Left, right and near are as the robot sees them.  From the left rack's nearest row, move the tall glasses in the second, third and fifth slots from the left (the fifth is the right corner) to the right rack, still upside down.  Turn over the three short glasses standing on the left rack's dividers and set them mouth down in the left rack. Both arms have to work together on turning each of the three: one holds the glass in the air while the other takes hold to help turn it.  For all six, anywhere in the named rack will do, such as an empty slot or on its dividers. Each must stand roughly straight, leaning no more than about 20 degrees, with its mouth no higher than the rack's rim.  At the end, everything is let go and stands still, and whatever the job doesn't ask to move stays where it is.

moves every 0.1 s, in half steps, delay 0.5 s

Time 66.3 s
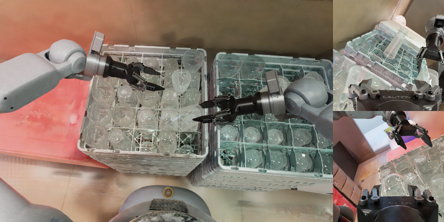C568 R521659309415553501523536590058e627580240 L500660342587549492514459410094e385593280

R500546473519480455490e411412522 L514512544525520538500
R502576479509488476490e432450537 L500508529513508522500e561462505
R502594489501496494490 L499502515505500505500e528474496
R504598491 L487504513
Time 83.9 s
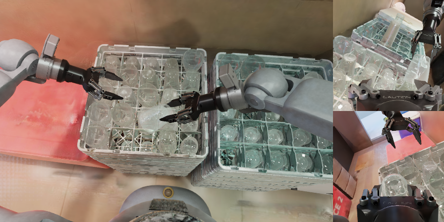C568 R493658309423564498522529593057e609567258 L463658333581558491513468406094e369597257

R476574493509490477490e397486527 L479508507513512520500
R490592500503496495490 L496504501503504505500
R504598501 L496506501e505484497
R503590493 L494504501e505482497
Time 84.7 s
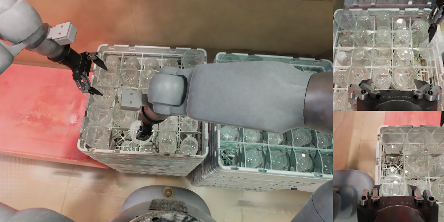C568 R477676301467594502506500600057e566546270 L450660339542591497493500400094e375584262

L497502503
L497504503
L498504502
hold
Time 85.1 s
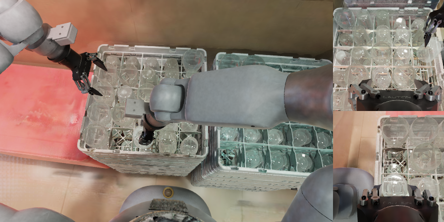C568 R478683300467595501505501600057e565551276 L449660339542591497493500400094e375582262

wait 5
R500512500
R500526500
R502534498
R503534497e508532527
R502538498e513538532
R497540497
R499558496
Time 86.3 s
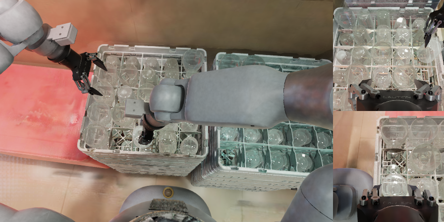C568 R477685301467594502505500600057e565553278 L449660339542591498494500400094e375582262

R502576498
R503574495e508570545
R501562496e517572539
R497544495
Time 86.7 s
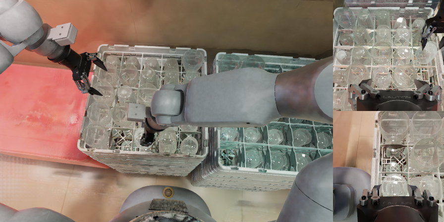C568 R478692301467594502506500600057e565560283 L449660339542591498494500400094e375582262

R499534494
R500518498
R500508498e508514507
Re509510504
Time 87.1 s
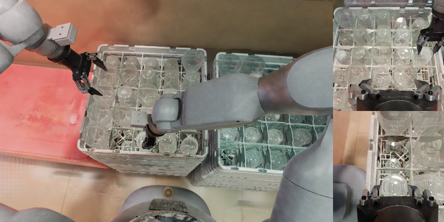C568 R478705301468595502505500600057e565568289 L449660339542591498494500400094e375582262

hold
hold
R500500498500500500514
R500498498500500500508
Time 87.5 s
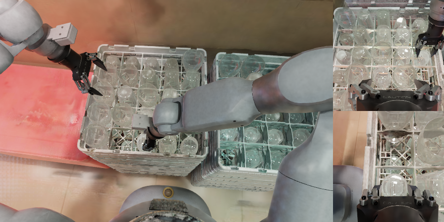C568 R478710301467595502505500600057e566575293 L449660339542591498494500400094e375582262

R500500498500500500506
hold
R503476497e517494492
R503452497e523476483
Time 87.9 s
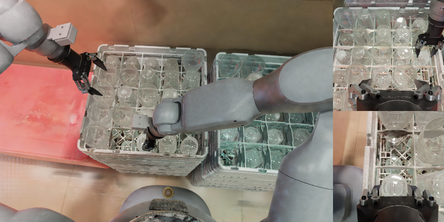C568 R478711301467594502505500600057e566576293 L449660339542591498494500400094e375582262

R498420498
R499404496
R504386501
R512380499
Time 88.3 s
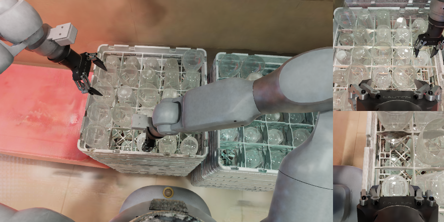C568 R478709301468595502506500600064e568574292 L449660339542591498494500400094e375582262

R542390503502500510511e554420410
R569404505503500516511e580434396
R602428506501502514508
R605438503500502518500
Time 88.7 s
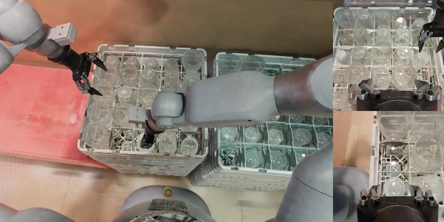C568 R478690301467595501506501600064e574564283 L449660339542591498494500400094e375582262

R593456502500502516500e593504410
R572464501501502512500e563502423
R539482500
R512496499
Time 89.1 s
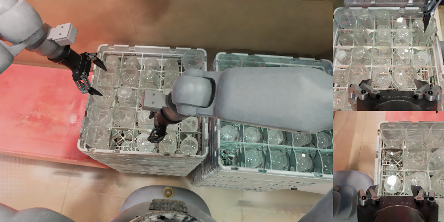C568 R490669302458591503505499600074e588553266 L449660339542591498494500400094e375582262

R501502496
R501502496
R501502496
R501502496
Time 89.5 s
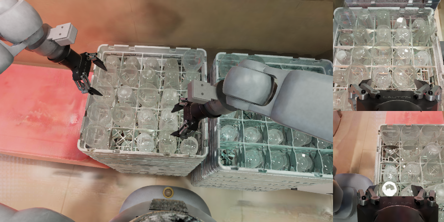C568 R505661304450587504507499600074e604554252 L449660339542591498494500400094e375582262

R501502496
R501502496
hold
hold
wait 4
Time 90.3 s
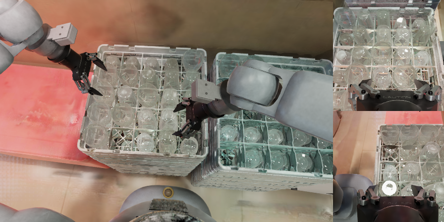C568 R505661303450587503506500600074e605554251 L449660339542591498494500400094e375582262

hold
hold
hold
hold
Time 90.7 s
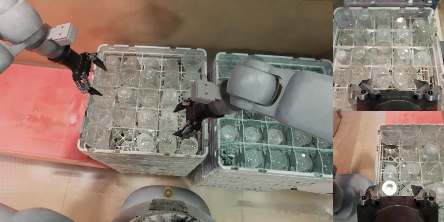C568 R505661303450587503506500600074e605554251 L449660339542591498494500400094e375582262

hold
hold
hold
hold
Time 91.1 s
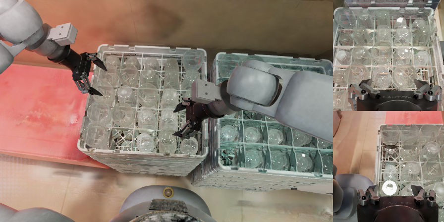C568 R505661303450587503506500600074e605554251 L449660339542591498494500400094e375582262

done
